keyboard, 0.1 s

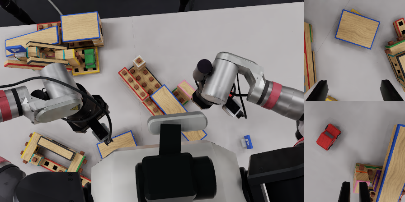R 173 1092 194, 0 100 0, -67 0 -74, 11. L -174 1051 108, 17 97 -19, -76 1 -65, 76. Camera 1224, 0 99 15, 100 0 0

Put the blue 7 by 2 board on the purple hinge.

R> a25 f7 s4 q1 x11 L> d1 s1
